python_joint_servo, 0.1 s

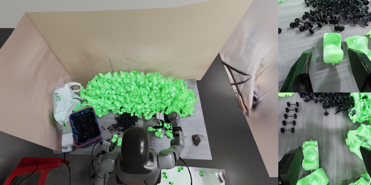R joints -41 -33 14 37 2 -7 85, 295 -106 64, -2 78 -62, 100 2 -1, 80. L joints 43 24 6 -16 -16 -12 -22, 155 190 27, 86 -30 -41, -32 -95 1, 44. Camera -102 -5 1100, 53 1 -85, 3 -100 1
right.servo_j([-0.722, -0.583, 0.240, 0.641, 0.038, -0.123, 1.476])
right.gripper.move(0.080)
left.servo_j([0.744, 0.427, 0.111, -0.287, -0.284, -0.213, -0.384])
left.gripper.move(0.044)

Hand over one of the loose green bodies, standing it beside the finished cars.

left.servo_j([0.705, 0.411, 0.088, -0.244, -0.256, -0.224, -0.376])
left.gripper.move(0.043)
